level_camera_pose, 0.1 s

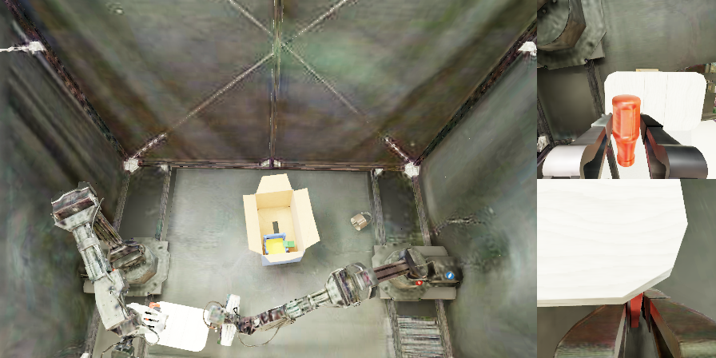R -184 1210 73, -81 58 13, 16 0 99, 4. L -319 1019 70, 3 99 10, 99 -1 -17, 27. Camera 1239, 1 90 44, 100 -1 0
R454802268419558513516500599004 L420755268503599510599499483027

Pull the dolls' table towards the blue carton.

R458798269420558514517500599000 L424754266514599496598485487000
